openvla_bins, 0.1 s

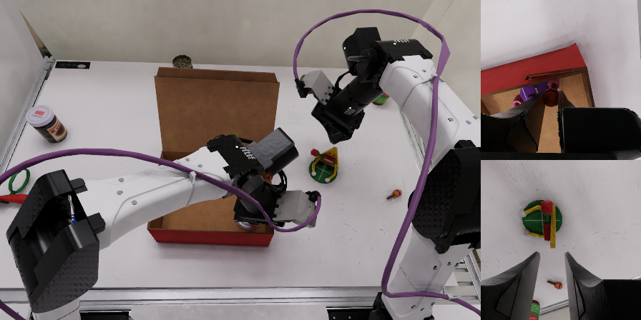R 223 -62 706, -28 34 90, 48 -76 44, 30. L 36 128 650, 37 57 73, -28 82 -50, 17. Camera 702, 4 -51 -86

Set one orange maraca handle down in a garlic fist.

128 128 128 128 128 128 86 128 129 130 128 128 128 0
